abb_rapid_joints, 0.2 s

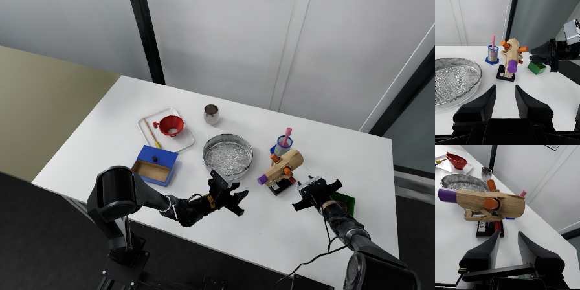R joints -1 91 -30 -55 -38 9, 368 -201 138, 77 45 -45, 62 -70 36, 33. L joints -54 97 -28 -22 -46 -2, 276 4 126, 73 -57 -37, -54 -82 19, 36. Camera -109 -50 928, 55 19 -82, 33 -95 -1
T_ROB_R: MoveAbsJ [-1.2,90.9,-30.4,-55.1,-38.4,8.9], vmax, fine, tool0;
T_ROB_R: g_MoveTo 33.3;
T_ROB_L: MoveAbsJ [-54.2,96.8,-27.8,-22.1,-46.1,-2.4], vmax, fine, tool0;
T_ROB_L: g_MoveTo 36.3;

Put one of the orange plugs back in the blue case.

T_ROB_R: MoveAbsJ [0.4,84.0,-28.8,-41.7,-26.6,1.2], vmax, fine, tool0;
T_ROB_R: g_MoveTo 33.5;
T_ROB_L: MoveAbsJ [-51.6,91.7,-26.9,-19.1,-42.2,-14.3], vmax, fine, tool0;
T_ROB_L: g_MoveTo 36.1;
